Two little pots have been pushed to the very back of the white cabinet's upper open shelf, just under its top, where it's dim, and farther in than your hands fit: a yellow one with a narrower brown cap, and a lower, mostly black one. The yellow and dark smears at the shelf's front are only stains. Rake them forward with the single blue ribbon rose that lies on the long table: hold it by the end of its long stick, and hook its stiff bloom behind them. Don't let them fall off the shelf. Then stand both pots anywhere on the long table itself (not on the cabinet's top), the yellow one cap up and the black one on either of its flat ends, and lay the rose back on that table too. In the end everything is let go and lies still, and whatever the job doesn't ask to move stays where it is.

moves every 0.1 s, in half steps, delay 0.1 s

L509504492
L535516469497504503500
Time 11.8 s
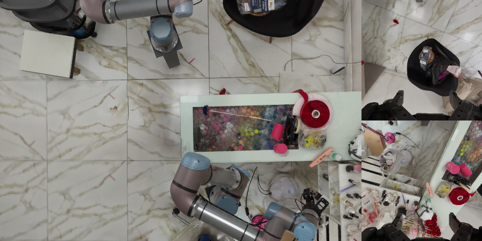C592 R637890156543588519463498593087 L543888404547587516467501594087

L572534433492510506500
L615560384488518511500
L651586326484524518500
L625576347487520515500
L637598298485524520500
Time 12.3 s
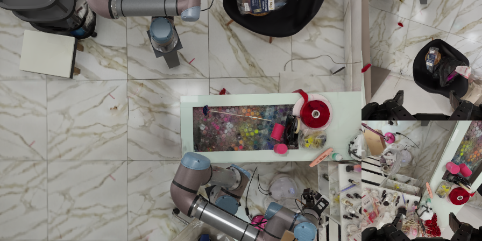C592 R637890156543588519463498593087 L555894392544589509472504596087

L635620245486528523500
L606602284489524520500
L599630227490528524500
L565600292494520519500
L551630233495524523500
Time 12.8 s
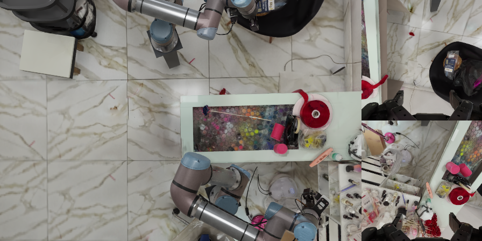C592 R637890156543588519463498593087 L574910359534594498484508598087

L531602294496518520500
L511636230498524525500
L500606292498518518500
L472640235501522523500
L472608295501518517500
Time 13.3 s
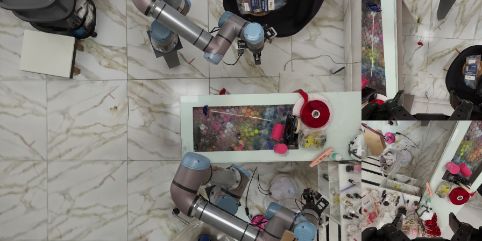C592 R637890156543588519463498593087 L579927324523597493494508600087

L438642249503522522500
L446610308503516516500
L411640274506520519500
L427608329506514514500
L395630306509518518500
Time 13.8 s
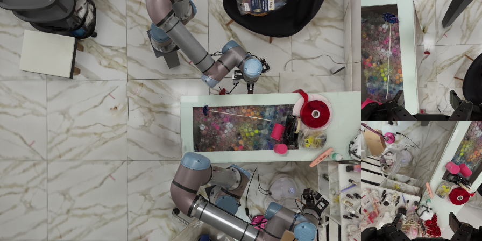C592 R637890156543588519463498593087 L571946291513599493504507600087

L371642301511520518500
L390616340510516516500
L379618347510516514500
L388604373509514511500
L405584398508510509500
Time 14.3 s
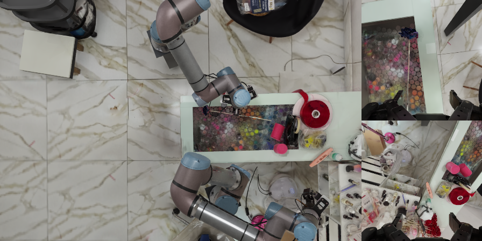C592 R637890156543588519463498593087 L555964265504600497512502599087

L432558430504508506500
L457536457503504503500
L478518476
L489508488
L494504494
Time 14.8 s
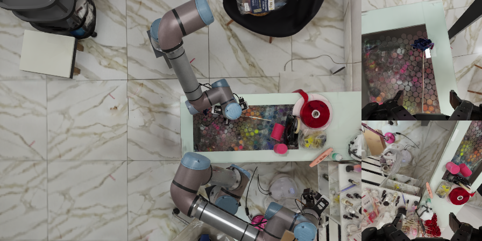C592 R637890156543588519463498593087 L546973255501600500516500599087

L497502495
hold
hold
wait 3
L502510501500500500491
L502522501500500500491
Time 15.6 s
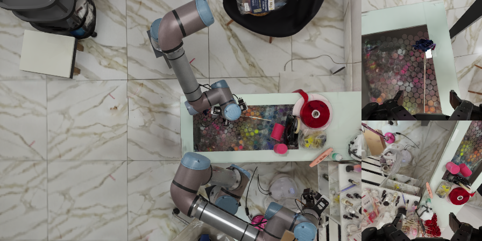C592 R637890156543588519463498593087 L545973254501600500516500599087

L501534503500500500491
L499534504
L499540504500498500491
L499540504500498500491
L499542504502498501491
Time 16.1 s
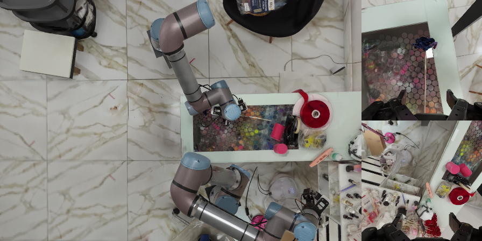C592 R637890156543588519463498593087 L545977253501600500516500599078

L499540504
L499538504502500501491
L499536504500500500491
L499532504500500500491
L499530504
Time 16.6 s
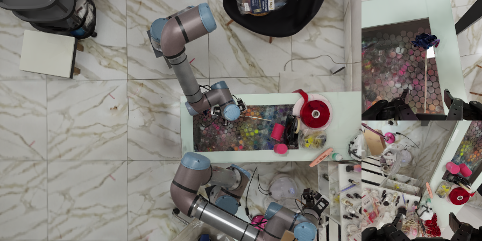C592 R637890156543588519463498593087 L545983253501600500515500599066

L499528504
L499526504
L499522504
L499520504502498501492
L499518504502498501492
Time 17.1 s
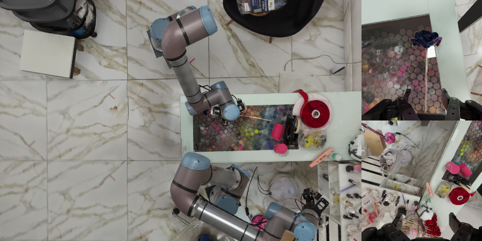C592 R637890156543588519463498593087 L545986253501600499515500599061

L499518504502498501492
L499516504
L499516504
L499514504
L499512504
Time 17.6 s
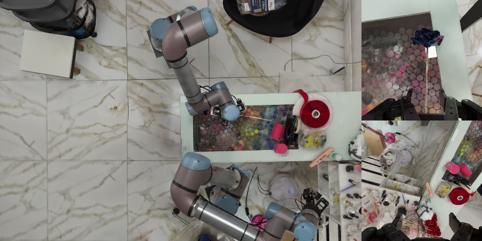C592 R637890156543588519463498593087 L545989253501600500514500599052

L499512504
L499512504
L499512504
L499512504
L499510504
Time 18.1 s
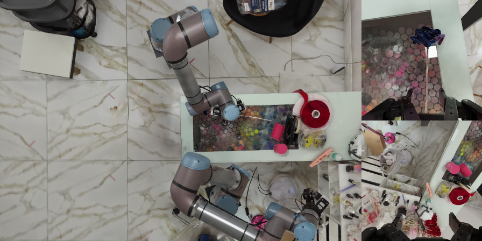C592 R637890156543588519463498593087 L545990253501600500514500599052

L499510504
L499510504
L499510504
L499512504
L499510504
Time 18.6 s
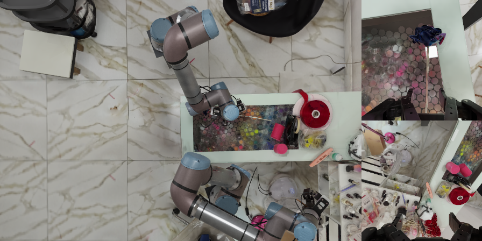C592 R637890156543588519463498593087 L545991253501600500514500599052

L499508504
L499506504
L499504504
L499502504
L499502504
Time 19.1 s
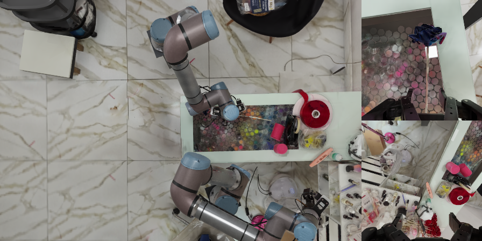C592 R637890156543588519463498593087 L545992253501600500514500599052

hold
hold
hold
hold
hold
R494510504501510509500 L501498498498500499460
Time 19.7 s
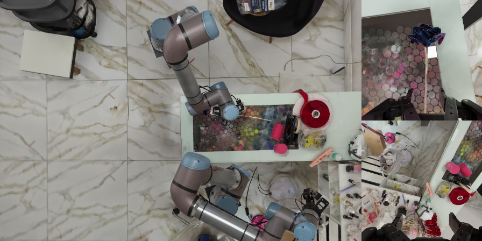C592 R637890156543588519463498593087 L545992254500600501514499599052

R489520509501518517500 L501498498498500499460
R486524510501522521500 L501498498498500499460
R483530513502528528500
R481534515503532530500 L500498500500500500463
R482532515503530530500 L500500500500500500480
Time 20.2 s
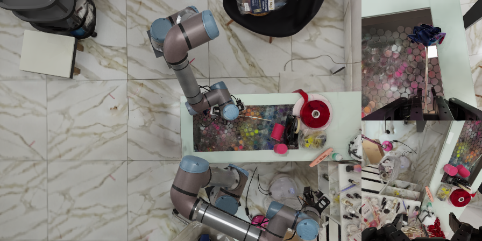C592 R636893157537591516471494596087 L545992254501600500514500599016

R481534515503532530494 L500500500500500500487
R480536517502534532494 L500500500502500501488
R481534515501530530494 L500500500502500501494
R480534517502532532490 L500500500502500501494
R480536517502534532500 L500500500500500500494
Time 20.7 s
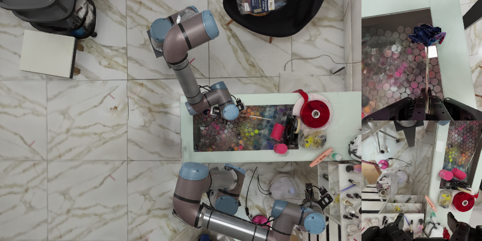C592 R633898160525596513489490599082 L545992254501600500514500599005

R481532515501532530500
R483528513502526526500 L500490500
R486522510501522521500 L500478500
R489518509501518517500 L500466500
R491516508501516515500 L500456500
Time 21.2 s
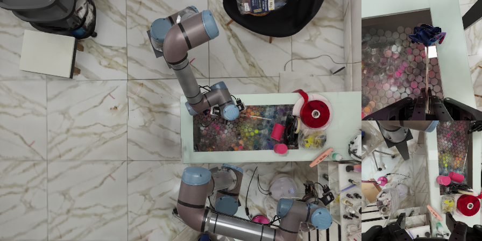C592 R630903162512599511506488599078 L545991254501600500514500599005

R491516508500514513500 L501450498
R491516508500514513500 L500448500
R491516508500514513500 L500448500
R491514508502514513500 L500448500
R491514508501514515500 L500448500
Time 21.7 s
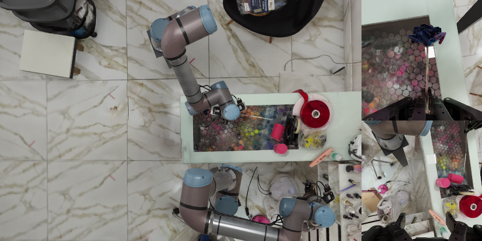C592 R629905163506599511514489598078 L545985254501600500514500599005

R491514508501514515500 L500448500
R491514508501514515500 L500448500
R491514508500514513500 L500448500
R491514508500514513500 L500448500
R491514508500514513500 L501448498
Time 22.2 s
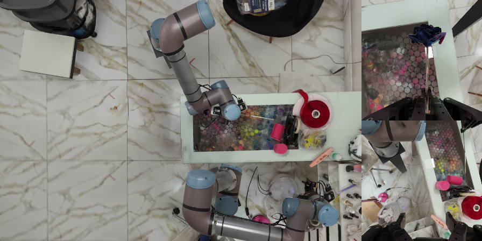C592 R627907164500599511522489597078 L545977254501600500514500599005

R491516508501516515495 L501448498
R491518510501516517495 L503448499
R489520509503518518495 L502448501
R488520511502518520490 L502448501
R488520511503518518500 L502450501
